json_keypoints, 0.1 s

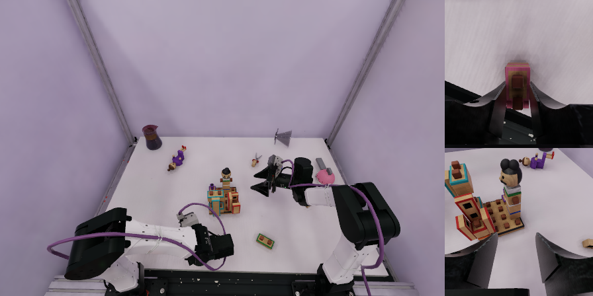R 368 -107 128, 30 94 -13, 95 -31 1, 57. L 124 118 25, 51 24 -83, 44 -90 1, 31. Camera -126 16 825, 70 2 -71, 2 -100 -1
{"right": {"points": [331.1, -220.5, 143.7, 330.7, -95.5, 127.8, 404.4, -119.1, 128.2]}, "left": {"points": [62.8, 89.9, 124.3, 134.9, 95.6, 25.2, 112.4, 141.4, 24.6]}}

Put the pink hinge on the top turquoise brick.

{"right": {"points": [331.1, -220.6, 143.6, 330.7, -95.5, 127.7, 404.4, -119.1, 128.4]}, "left": {"points": [62.8, 89.9, 132.7, 128.9, 109.7, 34.0, 120.1, 127.6, 33.7]}}
